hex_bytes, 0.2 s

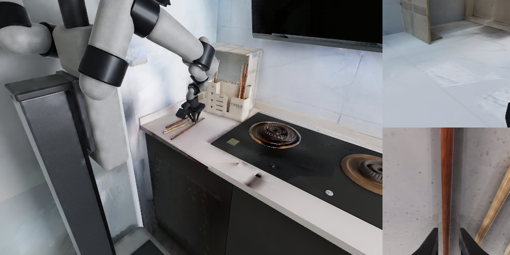R 15 533 1008, 10 99 11, -80 1 60, 15. L -114 55 1042, 54 61 58, -43 79 -43, 89. Camera 557, 0 49 87, 100 1 0

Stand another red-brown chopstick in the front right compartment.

8167F8850800800800D3480080080080080080002B
